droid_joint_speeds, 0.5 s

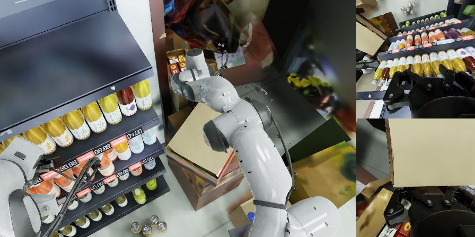R joints 9 73 -13 -59 10 122 -43, 711 -286 -586, -16 -8 -98, -63 78 4, 89. L joints 3 -63 8 -161 3 127 7, 349 333 -76, 49 -1 -87, 1 100 0, 89. Camera -12 47 660, 47 -14 -87, -29 -96 0

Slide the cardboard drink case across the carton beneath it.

[-0.02, -0.01, 0.03, 0.00, -0.04, 0.00, 0.02, 0.00, 0.00, 0.00, 0.00, 0.00, 0.00, 0.00, 0.00, 0.00]
